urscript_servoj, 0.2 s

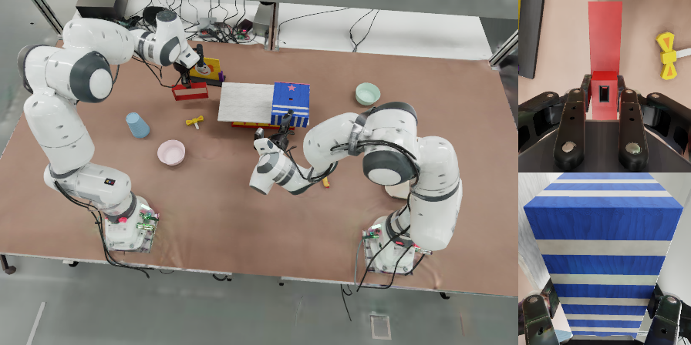R joints 67 31 8 -119 -90 86 62, 400 -93 199, 95 -30 -3, 3 1 100, 70. L joints -10 17 -7 -118 4 138 60, 575 369 145, 3 0 -100, -98 -21 -3, 24. Camera -292 -4 1190, 40 2 -92, 8 -100 2
servoj([1.1654, 0.5406, 0.1361, -2.0841, -1.5674, 1.5058, 1.0792]) # right
rq_move(44) # right
servoj([-0.1776, 0.2993, -0.1254, -2.0510, 0.0690, 2.4034, 1.0406]) # left
rq_move(183) # left

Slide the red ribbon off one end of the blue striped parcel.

servoj([1.1563, 0.5559, 0.1242, -2.1043, -1.6188, 1.5397, 1.1184]) # right
rq_move(166) # right
servoj([-0.1844, 0.3670, -0.1213, -2.0082, 0.0843, 2.4197, 1.0331]) # left
rq_move(255) # left
